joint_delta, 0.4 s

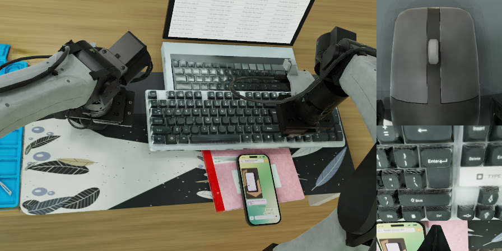R joints -18 99 71 -63 0 -17, 286 -393 77, -2 1 -100, -1 -100 -1, 0. L joints -46 130 100 -49 -9 -38, 355 -22 18, 25 -2 -97, -11 -99 -1, 93. Camera 0 1 751, 39 -25 -89, -10 -97 23

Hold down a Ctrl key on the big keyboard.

R497503472537500490500 L498567652369443507506
